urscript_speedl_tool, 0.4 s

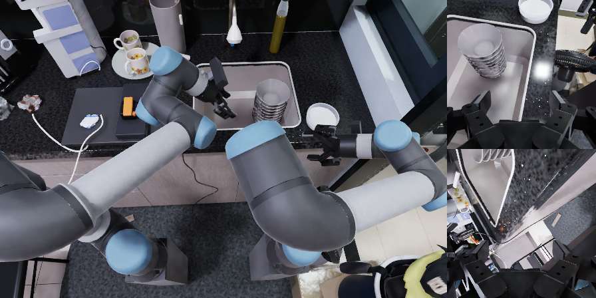R 286 768 429, -81 52 28, 33 80 -51, 85. L 27 696 542, 61 78 13, 24 -2 -97, 78. Camera 835, 1 88 48, 100 -1 0

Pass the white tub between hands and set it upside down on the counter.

speedl(in_tool([0.100, 0.006, -0.160, 0.93, 0.84, -0.17]), a=5) # right
rq_move(0) # right
speedl(in_tool([0.208, -0.030, 0.200, -0.12, 0.18, 0.20]), a=5) # left
rq_move(62) # left
